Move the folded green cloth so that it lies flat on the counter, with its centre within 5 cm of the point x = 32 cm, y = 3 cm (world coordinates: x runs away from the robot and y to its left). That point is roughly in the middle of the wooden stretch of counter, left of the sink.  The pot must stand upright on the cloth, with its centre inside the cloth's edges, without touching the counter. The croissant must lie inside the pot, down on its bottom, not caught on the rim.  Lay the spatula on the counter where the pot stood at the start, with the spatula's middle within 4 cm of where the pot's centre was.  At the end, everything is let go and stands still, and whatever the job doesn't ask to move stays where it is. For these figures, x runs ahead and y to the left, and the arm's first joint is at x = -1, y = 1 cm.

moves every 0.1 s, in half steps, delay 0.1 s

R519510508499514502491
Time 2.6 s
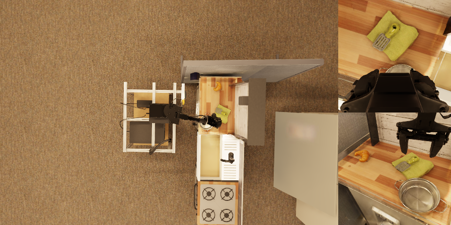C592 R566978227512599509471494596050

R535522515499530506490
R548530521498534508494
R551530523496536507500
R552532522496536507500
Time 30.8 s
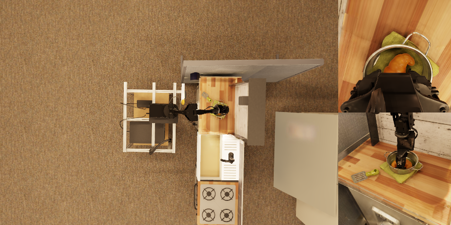C592 R577999244500600500593500536041

R500502496
hold
R499504497
hold
hold
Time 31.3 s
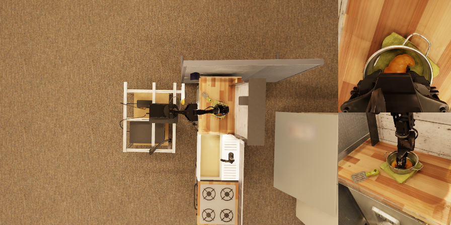C592 R577999244501600500593499536039

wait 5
R498472504
R497442505
R482432520500490500505
R474432536501482498505
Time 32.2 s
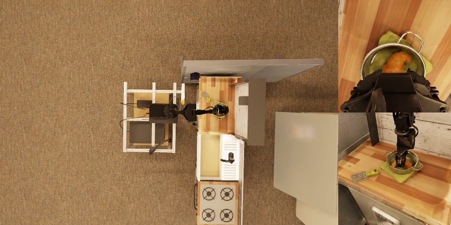C592 R575996244499600500593500536041

R459456550501472498500
R447482560500466500500
R451492553500472500500
R461498547501472498500
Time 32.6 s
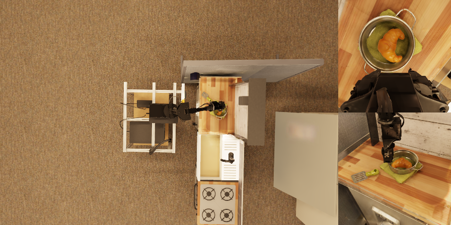C592 R567991251498600500586501551044

R465506543501472498500
R467508539500476500500
R478504527501482498500
R488508518501486498500
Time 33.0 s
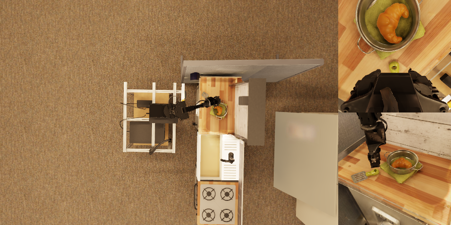C592 R560993258499600500576501565044

R493514512501488498500
R494518511500488500500
R495514509500488500500
R494516511499490502500
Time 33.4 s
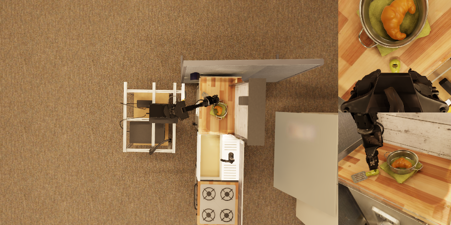C592 R560996259500600500571500570044

R494516511500492500500
R495516509500490500500
R493512508499490502500
R495506509
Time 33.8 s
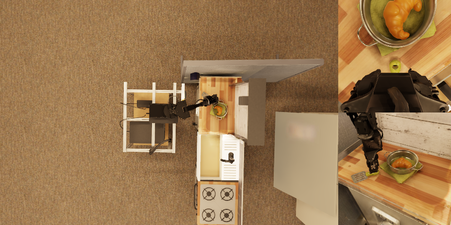C592 R559998259500600500568500574044

R496502507
R499500506
R499500506
R499500506
R498500504
